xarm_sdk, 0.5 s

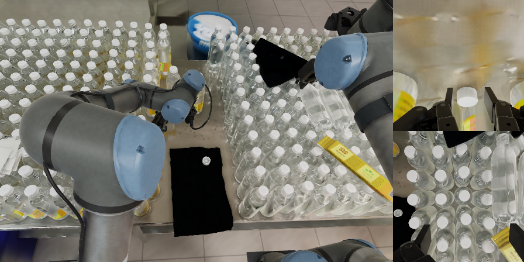R 438 -380 406, 23 0 -97, 2 -100 0, 88. L 556 93 34, -1 50 -87, -100 -2 0, 38. Camera -3 -1 864, 54 -8 -84, -5 -100 7
right.set_servo_cartesian([437.5, -379.7, 405.7, 179.8, -13.3, 1.1])
right.set_gripper_position(850)
left.set_servo_cartesian([556.3, 93.0, 33.6, 179.7, 29.7, -88.9])
left.set_gripper_position(373)

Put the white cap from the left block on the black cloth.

right.set_servo_cartesian([437.5, -379.7, 405.6, 179.8, -13.4, 1.1])
right.set_gripper_position(849)
left.set_servo_cartesian([556.3, 113.3, 20.9, 179.7, 29.8, -89.0])
left.set_gripper_position(378)
